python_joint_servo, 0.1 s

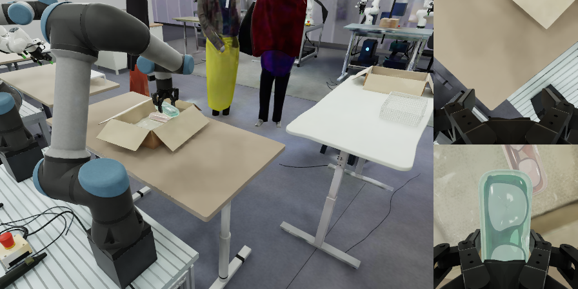R joints -158 -64 91 -117 -90 -56, 540 -52 139, 0 0 -100, 98 -22 0, 58. L joints -205 -118 117 -90 -89 17, 328 413 314, 1 2 -100, -66 -75 -2, 85. Camera -257 -999 664, 67 53 -52, 62 -78 0
right.servo_j([-2.760, -1.124, 1.592, -2.043, -1.569, -0.975])
right.gripper.move(0.058)
left.servo_j([-3.577, -2.052, 2.042, -1.567, -1.551, 0.291])
left.gripper.move(0.085)

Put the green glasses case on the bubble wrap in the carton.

right.servo_j([-2.601, -1.095, 1.546, -2.023, -1.574, -1.186])
right.gripper.move(0.045)
